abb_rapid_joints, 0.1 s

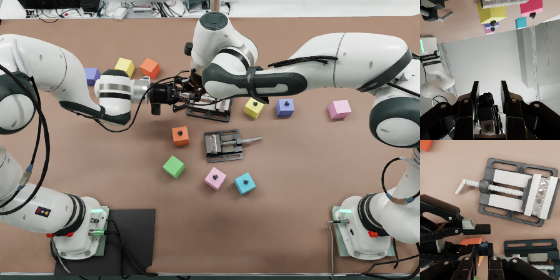R joints 33 32 26 -88 -10 126 59, 410 79 211, 0 17 -99, 2 -99 -17, 15. L joints -16 18 -11 -136 -109 114 -14, 420 85 188, 3 -98 -17, 98 0 18, 31. Camera -85 24 1035, 36 1 -93, 0 -100 -1
T_ROB_R: MoveAbsJ [32.6,32.1,26.3,-88.2,-9.5,125.6,58.8], vmax, fine, tool0;
T_ROB_R: g_MoveTo 15.3;
T_ROB_L: MoveAbsJ [-16.1,18.5,-10.7,-135.6,-109.1,113.8,-14.0], vmax, fine, tool0;
T_ROB_L: g_MoveTo 31.5;

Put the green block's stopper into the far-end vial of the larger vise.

T_ROB_R: g_MoveTo 15.5;
T_ROB_L: MoveAbsJ [-15.4,17.4,-10.1,-136.7,-107.7,113.1,-14.6], vmax, fine, tool0;
T_ROB_L: g_MoveTo 30.5;
